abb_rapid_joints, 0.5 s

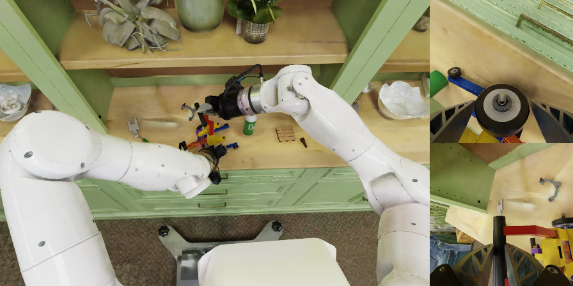R joints -26 -54 32 -88 144 43 -39, 530 73 220, 28 76 -59, 20 -64 -74, 15. L joints -22 -68 57 -113 -2 33 -13, 486 43 32, 59 -24 -77, -28 84 -47, 64. Camera 85 53 809, 50 -2 -87, -5 -100 0
T_ROB_R: MoveAbsJ [-26.5,-54.5,32.2,-87.8,144.2,43.1,-39.0], vmax, fine, tool0;
T_ROB_R: g_MoveTo 14.9;
T_ROB_L: MoveAbsJ [-21.6,-68.4,57.0,-113.1,-2.4,33.2,-13.2], vmax, fine, tool0;
T_ROB_L: g_MoveTo 63.7;

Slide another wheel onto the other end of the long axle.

T_ROB_R: g_MoveTo 0.0;
T_ROB_L: MoveAbsJ [-23.9,-67.1,57.2,-116.2,-2.4,33.5,-13.7], vmax, fine, tool0;
T_ROB_L: g_MoveTo 62.6;
